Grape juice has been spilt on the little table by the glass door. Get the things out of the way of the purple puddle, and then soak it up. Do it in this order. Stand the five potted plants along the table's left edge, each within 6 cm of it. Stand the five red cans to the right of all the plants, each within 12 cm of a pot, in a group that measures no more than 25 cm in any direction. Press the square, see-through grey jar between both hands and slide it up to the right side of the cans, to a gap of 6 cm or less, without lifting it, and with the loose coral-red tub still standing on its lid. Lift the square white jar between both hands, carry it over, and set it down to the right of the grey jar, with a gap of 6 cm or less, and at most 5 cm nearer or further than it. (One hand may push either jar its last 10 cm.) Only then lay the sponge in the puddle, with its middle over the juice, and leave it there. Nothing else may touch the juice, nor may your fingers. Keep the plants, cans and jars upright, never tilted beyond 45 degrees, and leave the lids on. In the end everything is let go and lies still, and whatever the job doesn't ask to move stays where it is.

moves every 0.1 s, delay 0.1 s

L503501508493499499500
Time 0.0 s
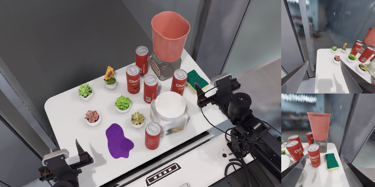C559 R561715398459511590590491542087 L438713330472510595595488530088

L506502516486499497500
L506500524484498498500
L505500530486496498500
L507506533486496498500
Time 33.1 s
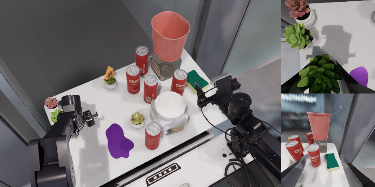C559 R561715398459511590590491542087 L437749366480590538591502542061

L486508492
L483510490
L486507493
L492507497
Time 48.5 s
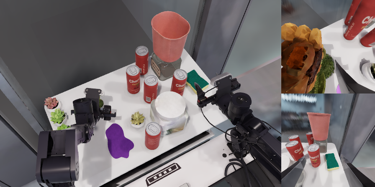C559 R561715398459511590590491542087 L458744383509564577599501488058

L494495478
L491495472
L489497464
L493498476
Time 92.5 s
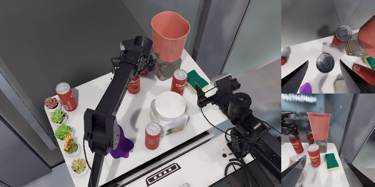C559 R561715398459511590590491542087 L493723416484582555597503523086

L501515503
L500511504
L500504504
L500502504
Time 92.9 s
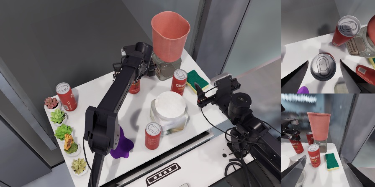C559 R561715398459511590590491542087 L494730416484583554597503523086

L499504502
L499505502
L499503502
L499502503
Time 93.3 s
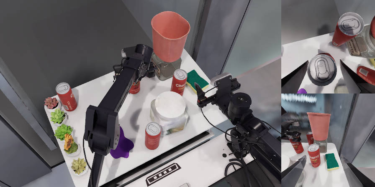C559 R561715398459511590590491542087 L494732416484582554597503523086

L499505502
L499503501501500500460
L499500501501500500460
L499498501501500500460
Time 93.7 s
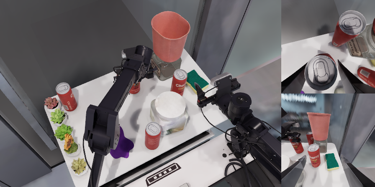C559 R561715398459511590590491542087 L494734416484582555597503523065

L499496502501500500460
L499496502501500500460
L499496502501500500460
L499496502
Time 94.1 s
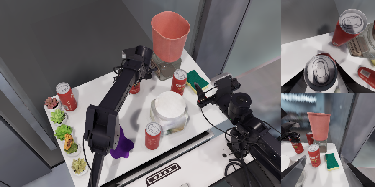C559 R561715398459511590590491542087 L494734416484582555597503523057

L499496502
L499495502
L499496502
L499496502
L499496502
L499496502
L499496502
L499496502
L499496502
L499496502
L499497502
L500497502
L500497502
L500497502
L500497502
L500497502
L500497502
L500497502
L501497502
L501497501
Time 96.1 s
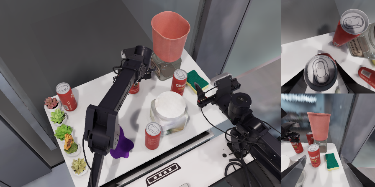C559 R561715398459511590590491542087 L493734416484582554597503524057

L501497501
L501497501
L495484502504496499490
L490470502506492499490
L477462496506488499490
L467460491505485500490
L461473487504486500490
L460489483502488501490
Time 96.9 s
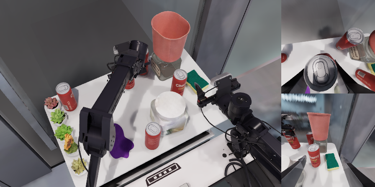C559 R561715398459511590590491542087 L486723414479580556593500535057

L462499482500490501490
L477497490502494501490
L476492492503495500490
L473492490504495500490
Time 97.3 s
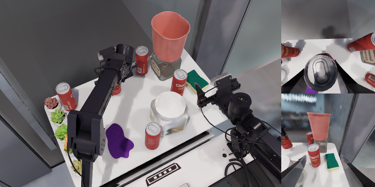C559 R561715398459511590590491542087 L473724408472581552589502545057

L465494486503495500490
L473495492502496501490
L475496492502497500490
L475497489502497500490
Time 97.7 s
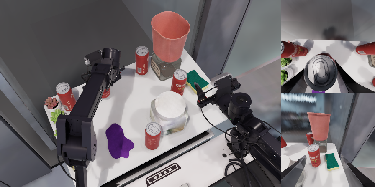C559 R561715398459511590590491542087 L462723403469580551586502550057

L468498485502496500490
L474496492503497501490
L476500492503498501490
L478504492502499500490
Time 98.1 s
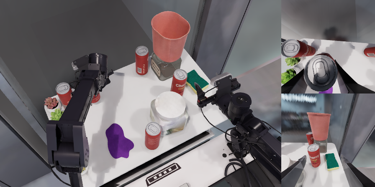C559 R561715398459511590590491542087 L451724398467580550584502554057

L476505491502498500490
L478507494
L486507497
L495504500
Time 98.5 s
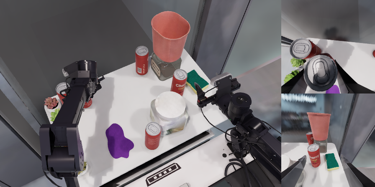C559 R561715398459511590590491542087 L442728394465580549583502556057

L498503500501500499490
L499503500
L499505500500500500490
L500504500
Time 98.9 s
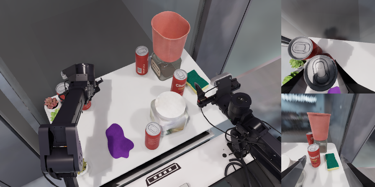C559 R561715398459511590590491542087 L441730393466580549583501556057

L501503499500500500490
L501506498499500499490
L502507497498501499490
L502505499
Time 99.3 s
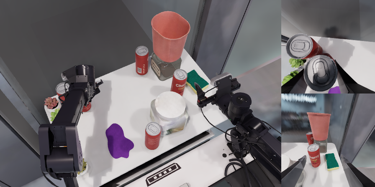C559 R561715398459511590590491542087 L441731392466581548583502556057

L501505499
L501504499
L500503499499500500515
L500502500499500500515
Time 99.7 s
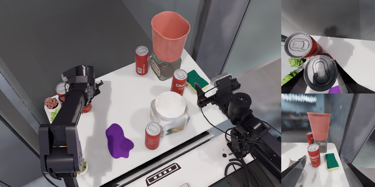C559 R561715398459511590590491542087 L441732392467581548583502555057

L501502500499500500512
L501504498
L501505497
L501506497
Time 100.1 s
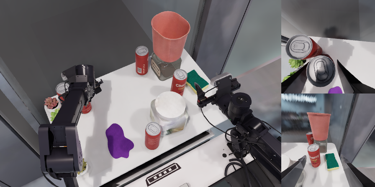C559 R561715398459511590590491542087 L441731393466581549583501555070

L501506497
L501506497
L501506497
L501506496
L501506496
L501507496
L501506496
L501506496
L501507496
L501507496
L501506496
L501506496
L501507496
L501507496
L501506496
L501506496
L501507496
L501506496
L501506496
L501507496
L501507496
L502497496
L502488495
L503476494
L504468492
L515475485497504499500
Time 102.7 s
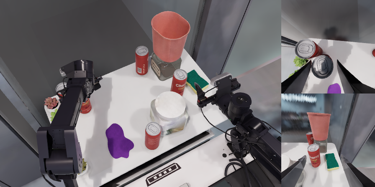C559 R561715398459511590590491542087 L442723393466580549583501555070

L526485479496507499500
L530494478495508499500
L533502477494509499506
L534505476494510499506
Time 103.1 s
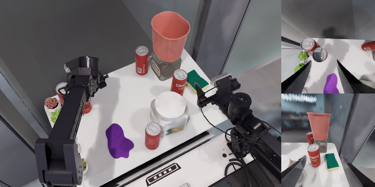C559 R561715398459511590590491542087 L450714388470580552587501549071

L536507475494511499500
L525507482495508499500
L524508482496508499500
L529509479496509500500
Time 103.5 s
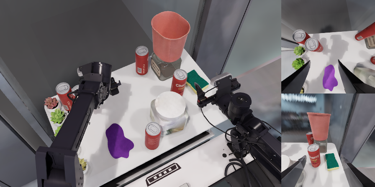C559 R561715398459511590590491542087 L461713382476581553592502539075

L537508477496511500500
L525506484496508500500
L522507483496507500505
L527508479495508500505
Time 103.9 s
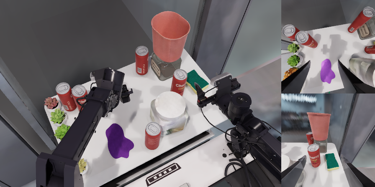C559 R561715398459511590590491542087 L471713376482582555596502529076

L536508475495510500500
L523508482496507500500
L521508482496506500500
L526508480495508500500
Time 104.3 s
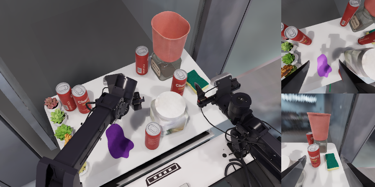C559 R561715398459511590590491542087 L482713370488583555598502518080

L535508476495510500500
L523508481495507500500
L521509481495506501505
L526509478496507501505
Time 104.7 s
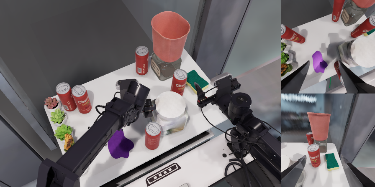C559 R561715398459511590590491542087 L492713364494583555600502508081

L533509475495510501500
L521508481496506501500
L516509484496505501500
L517510485496504501500
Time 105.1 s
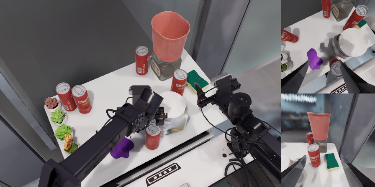C559 R561715398459511590590491542087 L502714358500584554600501498084

L518510484496505501500
L514511485496504502500
L508511489496503502500
L505513490496502502500
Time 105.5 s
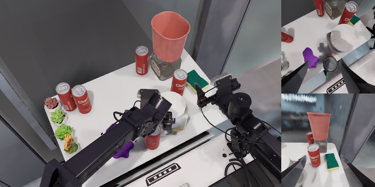C559 R561715398459511590590491542087 L508713355504584554600500492084

L505513491496502502500
L506513491496502502500
L506512491496502502500
L504512492497501502500
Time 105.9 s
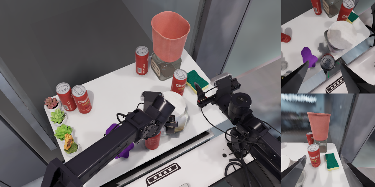C559 R561715398459511590590491542087 L511715353505584553599501490084

L504513493497501502500
L503514493497500502500
L502513494497500502500
L500511495497500502500
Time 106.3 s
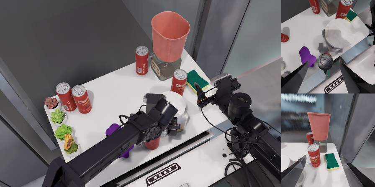C559 R561715398459511590590491542087 L512716352506585553599501489084

L498509496497500502500
L498509496497500502500
L498509496497500502500
L498509496497500502500
L498509496497500502500
L498509496497500502500
L499507497497500502500
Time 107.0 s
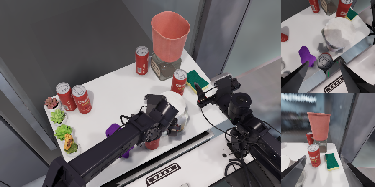C559 R561715398459511590590491542087 L513717351505585553599501489084

L499505497
L499503498
hold
hold
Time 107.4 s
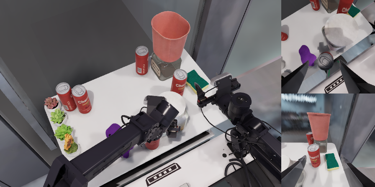C559 R561715398459511590590491542087 L512719351504586551599502489084

L501508500
L501516500
L501520501
L502518501
L503515502
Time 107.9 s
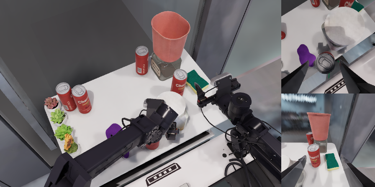C559 R561715398459511590590491542087 L512724351503586550599503489084

L503511501
L502509501
L502508501
L502509501
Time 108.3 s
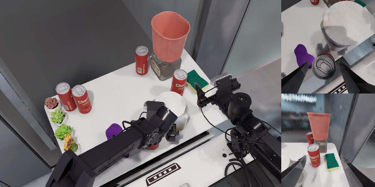C559 R561715398459511590590491542087 L512728351503586551599502490084

L502507500
L502506500
L502507500
L501505500500501499460
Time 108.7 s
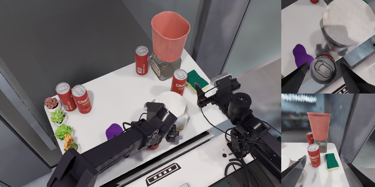C559 R561715398459511590590491542087 L512730351503586551599502490084

L501502500500501499460
L501500500500501500460
L501499500500501500460
L500499500500501500460
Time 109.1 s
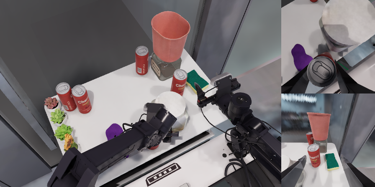C559 R561715398459511590590491542087 L512731351504586551599502489057

L500499500500501500460
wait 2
L504488500502500499490
L507476500503499498490
L497466504504499498490
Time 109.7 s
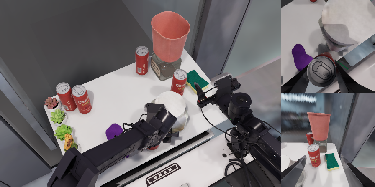C559 R561715398459511590590491542087 L513731351504587550599503488058

L486459511506499497490
L474466517505499498490
L469476519503500499490
L469482519
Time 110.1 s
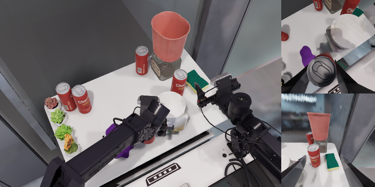C559 R561715398459511590590491542087 L506721354504585552600501490058

L483485513503501499490
L483485515504501499490
L478486517504501499490
L468484522504500499490
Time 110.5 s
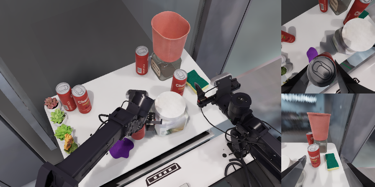C559 R561715398459511590590491542087 L496719358505586551599501489058

L479485517505501499490
L482487515504502498490
L477489517504502498490
L467489520505501499490
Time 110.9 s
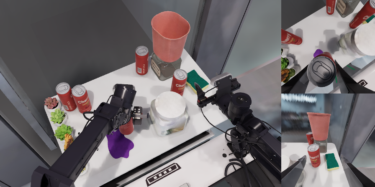C559 R561715398459511590590491542087 L486718362505586550599501490058

L478488517506501500490
L482488516506502499490
L478490517505502498490
L467491519505501499490
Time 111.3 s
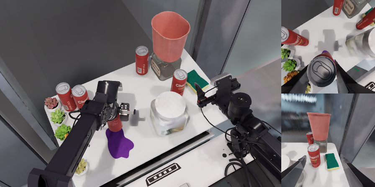C559 R561715398459511590590491542087 L475718366504586550599501490058

L477491517505501500490
L480494515505502499490
L478496515505503498490
L466497517505502499490
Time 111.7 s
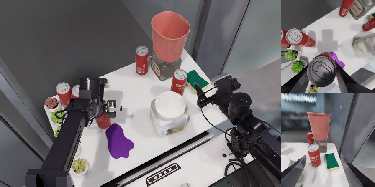C559 R561715398459511590590491542087 L464718369504586551599501490058

L476496514505501501490
L480497514505502500490
L478498517505503499490
L467501518505502499490
